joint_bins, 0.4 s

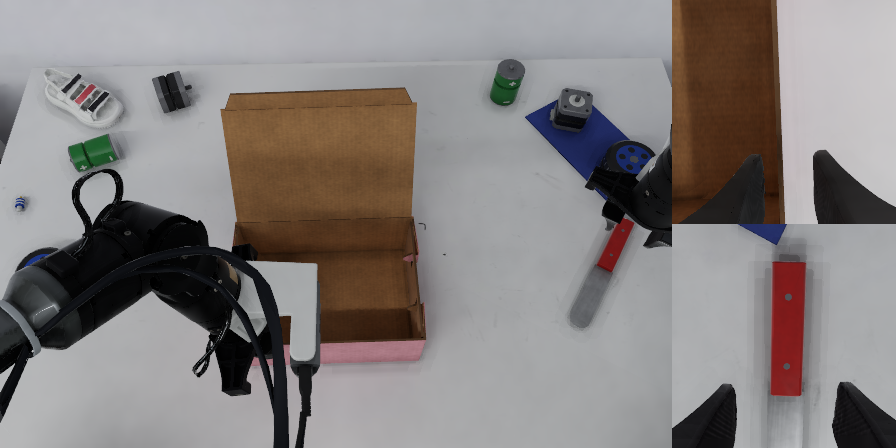R joints -3 101 -66 -6 52 31, 350 -331 82, 15 -9 -98, -53 -85 0, 39. L joints -35 86 -55 -19 55 61, 209 87 103, 0 -28 -96, -100 -4 1, 20. Camera 5 1 706, 49 2 -87, 1 -100 -2

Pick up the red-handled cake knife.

127 140 138 127 107 129 114 128 128 128 128 128 128 59
